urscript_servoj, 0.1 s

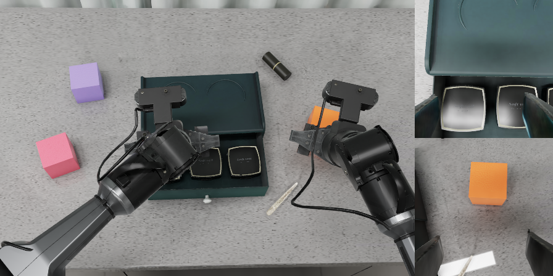R joints 19 76 -73 -16 66 35, 326 -247 144, 49 -13 -86, -25 -97 0, 73. L joints -47 101 -96 22 68 -59, 348 33 117, 50 -1 -86, 4 -100 3, 74. Camera -1 6 854, 43 -4 -90, -4 -100 3
servoj([0.3382, 1.3234, -1.2792, -0.2751, 1.1473, 0.6177]) # right
rq_move(67) # right
servoj([-0.8259, 1.7659, -1.6764, 0.3805, 1.1839, -1.0296]) # left
rq_move(65) # left

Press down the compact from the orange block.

servoj([-0.6874, 1.6665, -1.5857, 0.4003, 1.1680, -0.9464]) # left
rq_move(67) # left
